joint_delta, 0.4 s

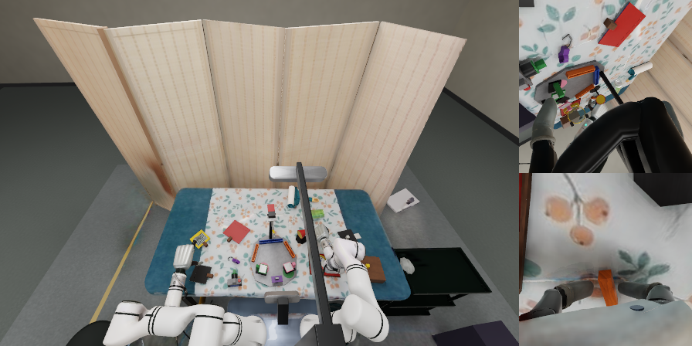R joints 70 -98 -26 -69 -12 62 -49, 486 -309 14, 7 -35 -93, 95 31 -4, 27, tips 2 95 115, -11 122 143, -15 84 77, -31 79 71, -50 84 67. L joints -5 -65 -4 -99 86 86 7, 342 371 208, 46 -70 -55, 84 15 52, 102, tips 35 67 144, 43 157 141, 39 79 81, 55 75 68, 71 79 61. Camera -112 74 1216, 70 -1 -72, -2 -100 -1

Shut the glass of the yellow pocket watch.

R519521507460511515490506t500500499i500500500
